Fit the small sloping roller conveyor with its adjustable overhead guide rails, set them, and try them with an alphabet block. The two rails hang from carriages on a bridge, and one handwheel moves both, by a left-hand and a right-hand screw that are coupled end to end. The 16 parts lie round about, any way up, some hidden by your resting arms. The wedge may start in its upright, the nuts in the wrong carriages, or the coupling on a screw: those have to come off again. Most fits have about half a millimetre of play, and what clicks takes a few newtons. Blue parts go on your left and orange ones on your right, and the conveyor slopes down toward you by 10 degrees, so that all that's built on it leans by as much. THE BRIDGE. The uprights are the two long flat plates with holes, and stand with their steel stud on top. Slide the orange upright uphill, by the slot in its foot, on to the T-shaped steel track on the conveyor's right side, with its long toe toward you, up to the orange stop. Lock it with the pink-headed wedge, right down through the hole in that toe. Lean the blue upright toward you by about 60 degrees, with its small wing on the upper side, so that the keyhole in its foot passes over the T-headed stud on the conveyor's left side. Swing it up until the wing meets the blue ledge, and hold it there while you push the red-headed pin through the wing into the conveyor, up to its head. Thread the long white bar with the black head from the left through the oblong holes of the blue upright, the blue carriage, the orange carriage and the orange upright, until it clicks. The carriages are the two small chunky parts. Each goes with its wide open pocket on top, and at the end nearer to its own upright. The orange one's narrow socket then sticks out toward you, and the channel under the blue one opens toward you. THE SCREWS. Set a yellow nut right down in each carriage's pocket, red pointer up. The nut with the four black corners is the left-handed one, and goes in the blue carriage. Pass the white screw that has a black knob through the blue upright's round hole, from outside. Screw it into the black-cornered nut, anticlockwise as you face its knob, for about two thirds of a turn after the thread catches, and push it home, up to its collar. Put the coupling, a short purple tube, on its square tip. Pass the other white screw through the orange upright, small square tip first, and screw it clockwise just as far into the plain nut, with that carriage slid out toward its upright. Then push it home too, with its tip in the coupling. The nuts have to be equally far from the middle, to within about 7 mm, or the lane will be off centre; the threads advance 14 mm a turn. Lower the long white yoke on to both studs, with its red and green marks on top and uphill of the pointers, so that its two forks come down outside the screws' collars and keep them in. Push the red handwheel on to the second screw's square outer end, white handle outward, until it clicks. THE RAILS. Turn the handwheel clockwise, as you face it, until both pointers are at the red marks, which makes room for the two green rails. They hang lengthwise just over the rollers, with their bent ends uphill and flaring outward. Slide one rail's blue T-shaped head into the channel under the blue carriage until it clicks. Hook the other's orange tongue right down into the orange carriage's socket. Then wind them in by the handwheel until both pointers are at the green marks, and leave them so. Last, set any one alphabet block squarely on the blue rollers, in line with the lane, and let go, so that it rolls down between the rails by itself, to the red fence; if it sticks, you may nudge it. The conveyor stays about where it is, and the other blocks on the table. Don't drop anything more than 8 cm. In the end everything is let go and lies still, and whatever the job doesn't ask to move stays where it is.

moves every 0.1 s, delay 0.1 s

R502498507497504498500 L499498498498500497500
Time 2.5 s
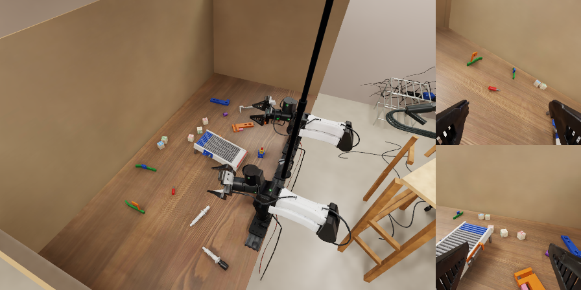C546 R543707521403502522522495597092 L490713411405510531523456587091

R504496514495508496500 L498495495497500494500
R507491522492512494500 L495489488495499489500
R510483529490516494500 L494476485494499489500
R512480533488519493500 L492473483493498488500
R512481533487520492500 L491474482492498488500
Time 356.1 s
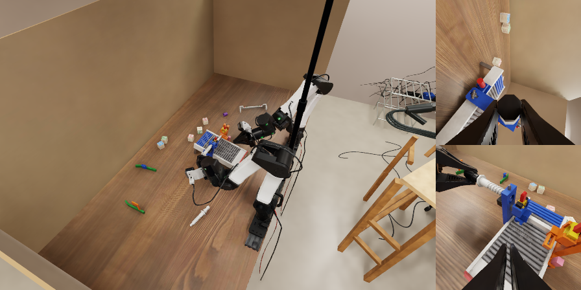C546 R518720475410544498491488599005 L478723451455524586474404514022

L502504501
L502504501
L502504501
L502504500
L501503500
L500503500
L500503499
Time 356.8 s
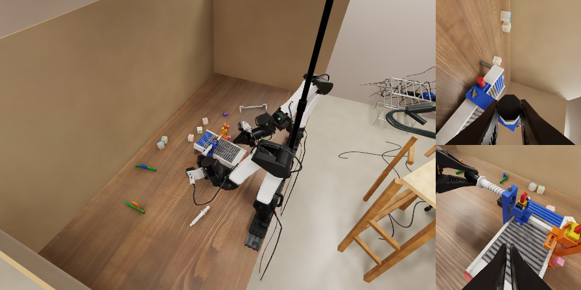C546 R518720475410544498491488599005 L478723451456524586474404513022

L499502499
L499502499
L499502498
L499502498
L498502498
L499502499
L499502499
L499502499
L499502499
L499502499
L499502499
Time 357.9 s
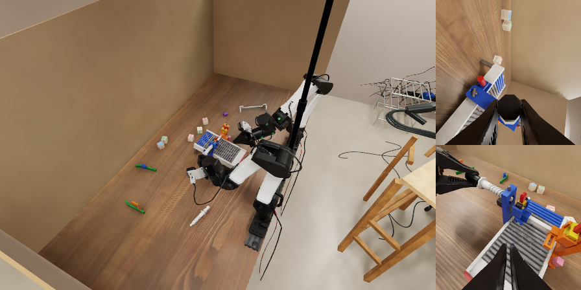C546 R518720475410544498491488599005 L479724452456525586474405514022

L498501499
hold
hold
hold
hold
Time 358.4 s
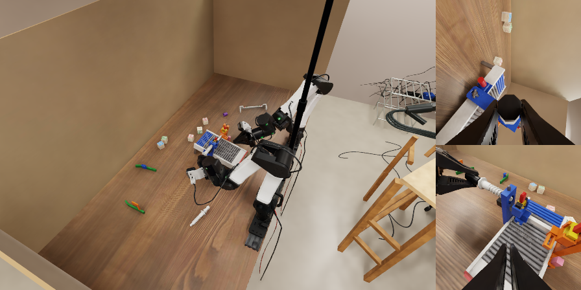C546 R518720475410544498491488599005 L479724451455525586474405514022

hold
L501500500
L501500501499501500490
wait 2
L500498501
L500498501
L500497501
L500497501
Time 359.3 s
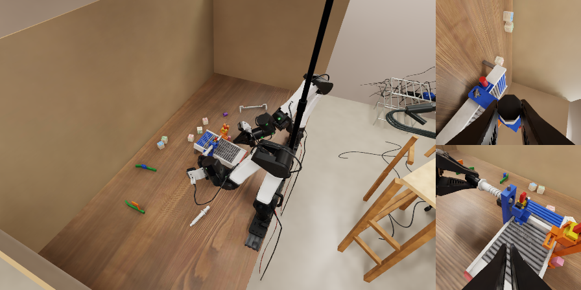C546 R518720475410544498491488599005 L479725452455526586473405515022

L499497501
L499497500
L499497501
L499497501
L499497501
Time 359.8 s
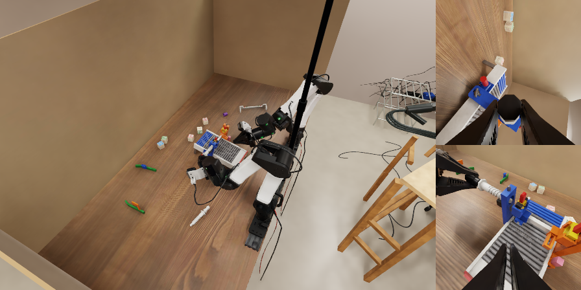C546 R518720475410544498491488599005 L479725452455526586473405515022

L499497501
L499498500
L499498500
L499498500
L499498500
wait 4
L500499501
L500498501501501499490
hold
hold
hold
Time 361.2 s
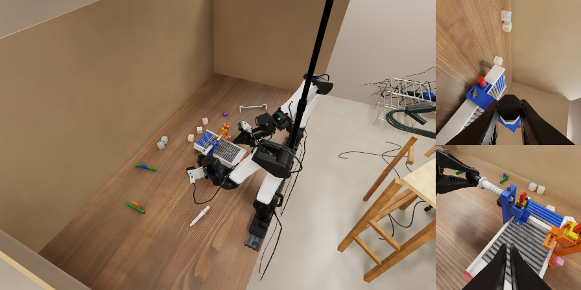C546 R518720475410544497491488599005 L478724452456525586475404515022

L502501500
hold
hold
hold
L500502499500498500490
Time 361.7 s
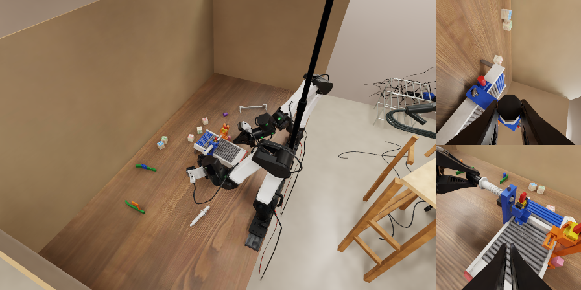C546 R518720475410544497491488599005 L479724452456525586474405515022

L499503499500496500490
L501504500499496500490
L503507501499497499490
L505509502
L506510502499498498490
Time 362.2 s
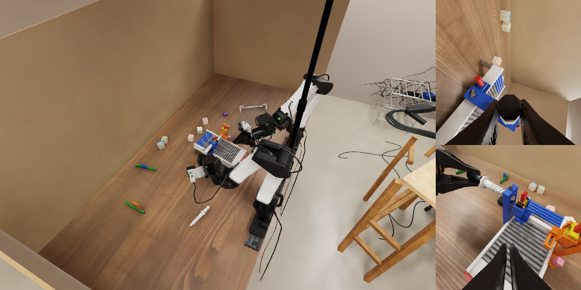C546 R518720475410544497491488599005 L478723453454524586475404514022

L507511504499498497490
L509512506499499497490
L510511506499500497490
L500500500500500500490
L500500500
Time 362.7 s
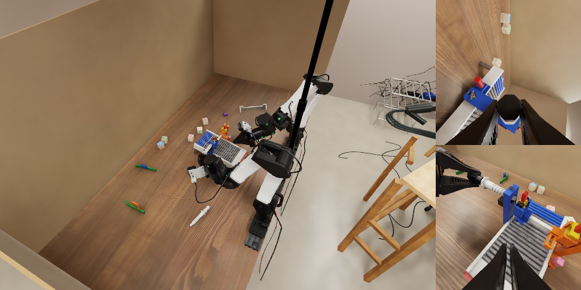C546 R518720475410544497491488599005 L478724453452525584474404513022

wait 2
L499500498500500500490
L497500496
L496500495500500501490
L495500493499499501490
L493500492
L494500494
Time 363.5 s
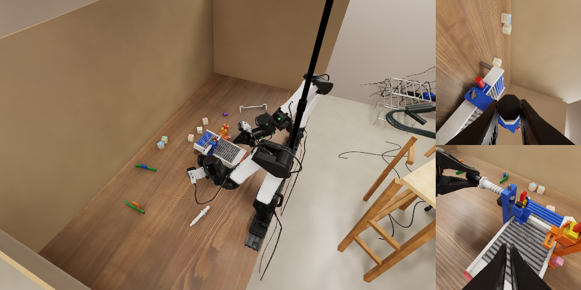C546 R518720475410544497491488599005 L478724451453526584472405513022

L497498499
L500498503500501502490
L500498503
L499498501
L499498501
L499498501
L499498501
L499498501
L499498501
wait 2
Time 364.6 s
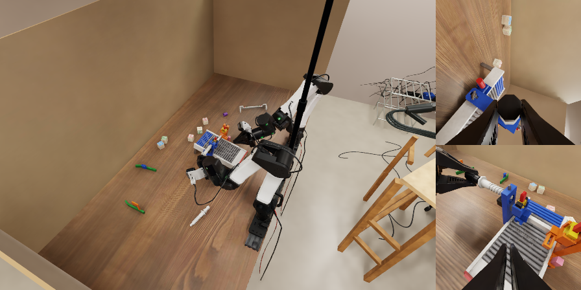C546 R518720475410544497491488599005 L478724451453525585473405513022

hold
L501501502499502500490
L503502503499504499490
L504502503499504499490
L504503502500503499490
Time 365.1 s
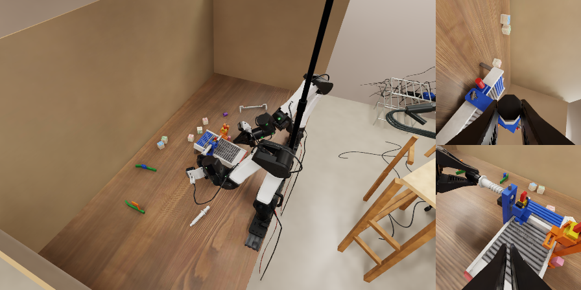C546 R518720475410544497491488599005 L478723452454525585475404514022

L503503501
L503504500
L503504500
L503504500
L502504500
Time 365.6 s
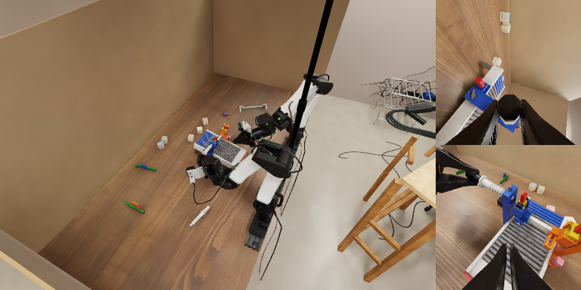C546 R518720475410544497491488599005 L478723452455525586475404514022

L502504500
L502504500
L503504501
L503503501
L502503501
L502503501
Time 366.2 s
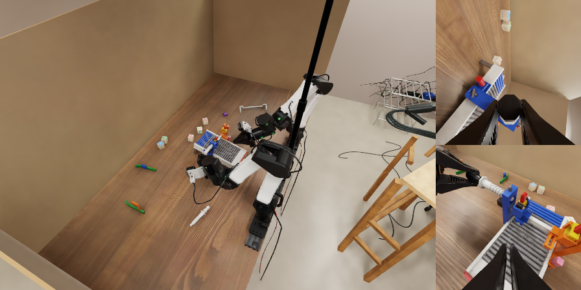C546 R518720475410544497491488599005 L479723452456525586475404514022

L502503501
L502503501
L502503501
L502503500
L501503500
L501503499
L501503499
L501503498
L501503498
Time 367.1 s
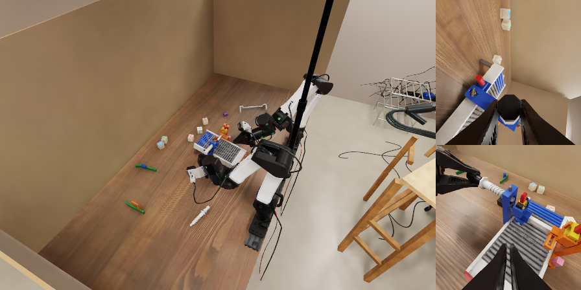C546 R518720475410544497491488599005 L479723453456525586474404514022

L500502499
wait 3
L500501499
L500501500
hold
hold
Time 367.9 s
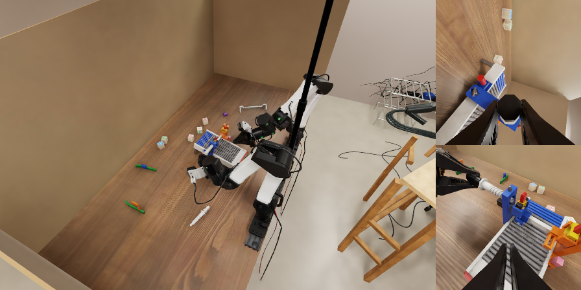C546 R518720475410544497491488599005 L479724453456525586474405514022

hold
hold
L501499502
L502498503
L502498505
L503497507
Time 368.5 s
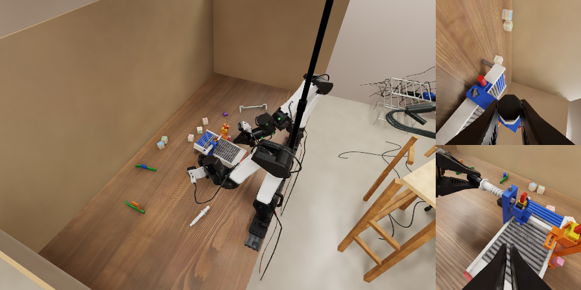C546 R518720475410544497491488599005 L479724453455526586473405514022

L504496509
L503496508
L503496508
L502497505
L501499502
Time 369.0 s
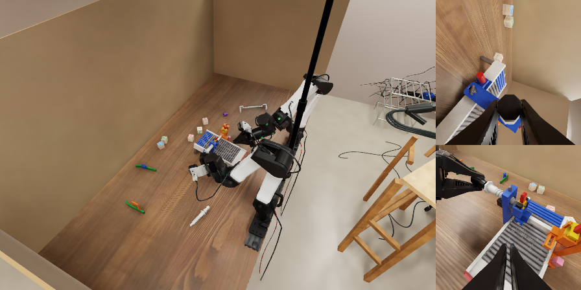C546 R518720475410544497491488599005 L481724456456526586473405515022

hold
hold
hold
hold
L500501502501500502490
L501502503502500504490
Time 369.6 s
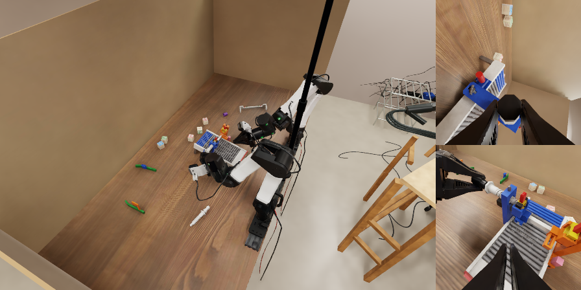C546 R518720475410544497491488599005 L481724456455524586475404514022

L502503504503500505490
L502503504503500505490
L502504505503500504490
L502504504503500504490
L502504504503499504490
